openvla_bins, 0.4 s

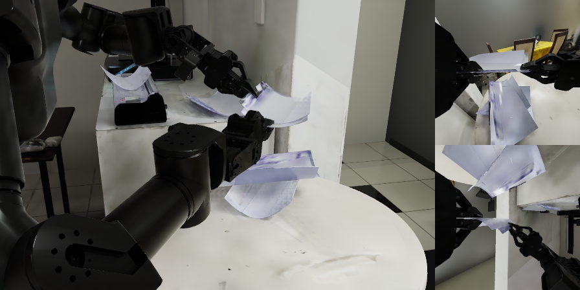R 99 -41 855, 51 -30 80, 0 -93 -36, 4. L 82 -117 970, 80 60 5, -55 68 49, 4. Camera 462, 0 -94 -35

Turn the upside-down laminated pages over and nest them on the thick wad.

128 129 127 128 129 126 73 128 128 128 128 127 128 0
